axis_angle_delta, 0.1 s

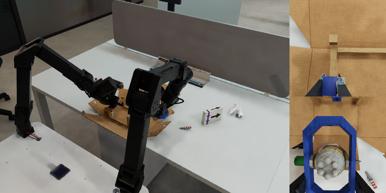R 344 -206 137, -1 37 -93, 100 1 0, 60. L 349 59 59, 66 -1 -75, 0 -100 0, 17. Camera -411 -663 833, 67 48 -57, 58 -81 0

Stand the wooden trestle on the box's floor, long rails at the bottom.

right position: 0.0 0.0 0.0; gripper: 5.0
left position: -0.1 0.0 -0.5; rotation: -0.05 0.67 -0.74 0.7; gripper: 0.3
